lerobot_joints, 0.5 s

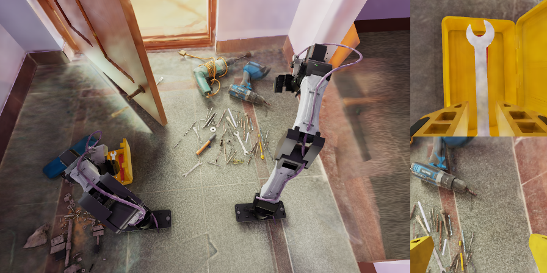R joints -23 108 117 -70 -8 -13, 420 -385 262, 48 -6 -87, -15 -99 -1, 94. L joints 49 77 43 -44 24 34, 211 368 76, 43 -12 -89, 16 -97 21, 25. Camera -142 -7 964, 47 -3 -88, -8 -100 -1
{"right_j1.pos": -23.0, "right_j2.pos": 107.9, "right_j3.pos": 116.6, "right_j4.pos": -70.4, "right_j5.pos": -7.8, "right_j6.pos": -12.6, "right_grip.pos": 100, "left_j1.pos": 48.5, "left_j2.pos": 76.6, "left_j3.pos": 42.8, "left_j4.pos": -43.9, "left_j5.pos": 24.2, "left_j6.pos": 34.2, "left_grip.pos": 26}

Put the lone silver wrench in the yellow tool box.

{"right_j1.pos": -23.0, "right_j2.pos": 107.9, "right_j3.pos": 116.6, "right_j4.pos": -70.4, "right_j5.pos": -7.8, "right_j6.pos": -12.6, "right_grip.pos": 100, "left_j1.pos": 46.7, "left_j2.pos": 78.3, "left_j3.pos": 39.8, "left_j4.pos": -39.1, "left_j5.pos": 23.2, "left_j6.pos": 32.5, "left_grip.pos": 0}
